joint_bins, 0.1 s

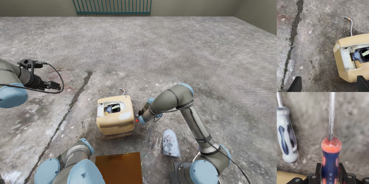R joints -57 -151 -101 -15 112 96, 525 -87 58, -16 32 -93, -88 -47 0, 30. L joints -45 -54 -111 -86 71 40, 375 447 706, 46 -2 -89, 2 -100 4, 87. Camera -57 -34 1191, 66 -2 -75, 0 -100 3

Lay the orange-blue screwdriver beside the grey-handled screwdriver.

128 128 127 129 128 128 0 128 128 128 128 128 128 255
